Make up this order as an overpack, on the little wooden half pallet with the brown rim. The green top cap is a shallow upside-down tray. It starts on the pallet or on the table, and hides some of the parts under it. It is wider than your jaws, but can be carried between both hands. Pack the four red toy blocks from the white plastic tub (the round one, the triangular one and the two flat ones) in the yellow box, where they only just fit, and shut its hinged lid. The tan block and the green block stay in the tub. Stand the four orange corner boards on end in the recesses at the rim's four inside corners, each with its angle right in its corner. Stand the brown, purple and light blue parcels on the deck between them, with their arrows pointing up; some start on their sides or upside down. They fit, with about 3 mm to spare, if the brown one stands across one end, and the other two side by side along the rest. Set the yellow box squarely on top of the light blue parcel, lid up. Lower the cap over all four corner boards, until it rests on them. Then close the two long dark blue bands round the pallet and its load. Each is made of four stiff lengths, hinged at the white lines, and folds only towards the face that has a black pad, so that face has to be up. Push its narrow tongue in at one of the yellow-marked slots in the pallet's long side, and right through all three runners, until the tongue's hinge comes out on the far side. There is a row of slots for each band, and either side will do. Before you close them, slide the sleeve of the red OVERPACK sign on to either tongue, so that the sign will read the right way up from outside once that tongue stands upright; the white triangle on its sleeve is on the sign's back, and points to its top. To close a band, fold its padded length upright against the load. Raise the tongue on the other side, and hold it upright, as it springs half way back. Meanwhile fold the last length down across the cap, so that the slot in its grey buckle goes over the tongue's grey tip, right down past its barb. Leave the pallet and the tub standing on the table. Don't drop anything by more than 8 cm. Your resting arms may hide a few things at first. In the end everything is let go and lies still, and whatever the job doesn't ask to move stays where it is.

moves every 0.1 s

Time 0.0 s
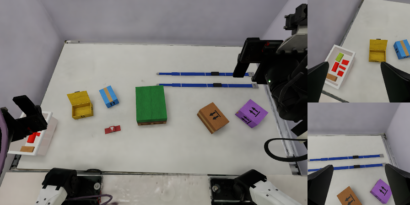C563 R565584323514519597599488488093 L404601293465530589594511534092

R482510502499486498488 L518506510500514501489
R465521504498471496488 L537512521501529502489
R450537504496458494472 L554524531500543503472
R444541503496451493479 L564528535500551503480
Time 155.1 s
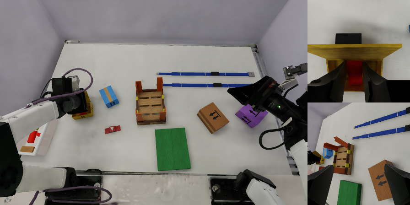C563 R569628321453530583573566517091 L411676330486584553598503521030

L500500500499500500509
hold
hold
L499498501
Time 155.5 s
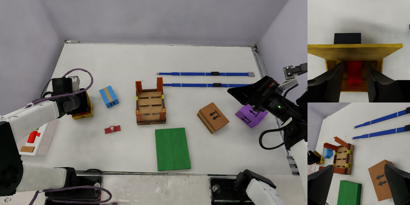C563 R569628321453530583573566517091 L411676330486584552598503521035

L500500493497500500500
L501502485493500500500
L502486483494500500500
L503469483497500500500
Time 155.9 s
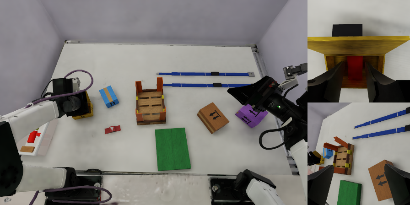C563 R569628321453530583573566517091 L411676327486587548598504521035

L502453480497499500500
L502441481499497500500
L489431481499487499500
L478428475497476498500
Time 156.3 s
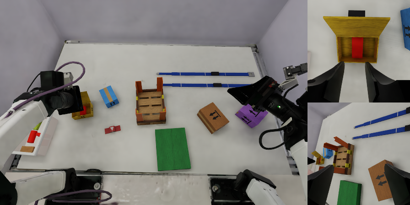C563 R569628321453530583573566517091 L411660323486587548597502524035

L462440469496462496500
L449452463496451496500
L443476456493445495504
L443491454492444494500
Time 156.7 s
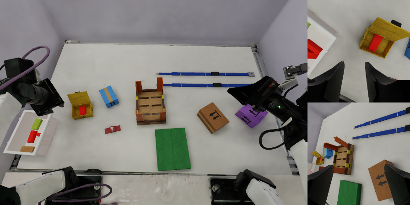C563 R569628321453530583573566517091 L397646316472589536577498563037

L444496457493444495507
L444499459493444495500
L445501466495449496500
L445504471497453498500
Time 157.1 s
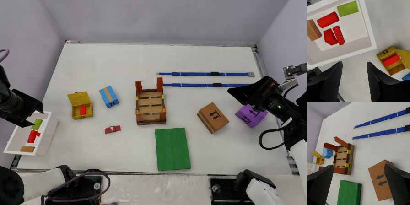C563 R569628321453530583573566517091 L380647305466593513534500594042

L460523484500470501500
L475541495501485504500
L491547497501495504500
L499547493499498503500
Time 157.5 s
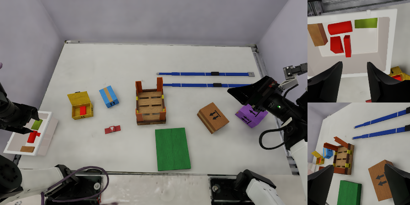C563 R569628321453530583573566517091 L374659301466594505517501599042

L496528496499498504500
L494512500501498505500
L492503501501498505500
L494502498500498504500
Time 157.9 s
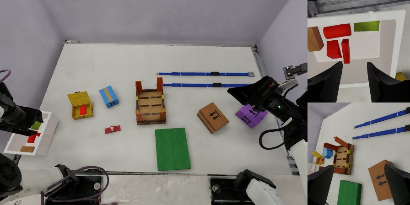C563 R569628321453530583573566517091 L374663302465593507516499599042

L496503495498498503500
L498503494497498502500
L498502494498499502500
L499501496
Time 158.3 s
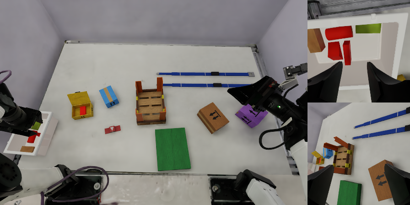C563 R569628321453530583573566517091 L373664301463593505515501599042

L499501497
hold
L499498501
L500498501
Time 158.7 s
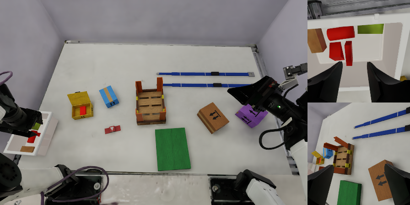C563 R569628321453530583573566517091 L373664300463593504515501599042

L500498501
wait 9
L498507502
L495513503501500501500
L495517503
